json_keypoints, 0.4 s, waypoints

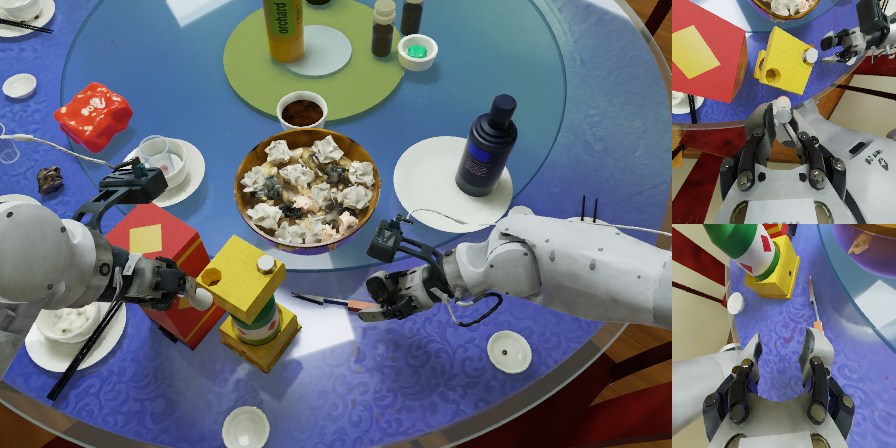R 454 -34 109, 10 80 -59, 78 -43 -46, 52. L 432 207 320, 21 -42 -88, -35 -88 33, 22. Camera 137 77 900, 51 -9 -85, -18 -98 0
{"right": {"points": [441.5, -130.0, 179.5, 425.8, -18.2, 125.3, 481.5, -49.3, 92.5]}, "left": {"points": [406.9, 257.9, 425.6, 425.1, 189.3, 326.7, 439.7, 225.6, 312.8]}}

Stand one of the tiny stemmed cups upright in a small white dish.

{"right": {"points": [423.1, -125.4, 185.6, 410.1, -3.7, 158.2, 454.4, -32.3, 107.6]}, "left": {"points": [371.0, 293.5, 407.1, 396.8, 210.2, 324.1, 401.4, 225.7, 312.4]}}
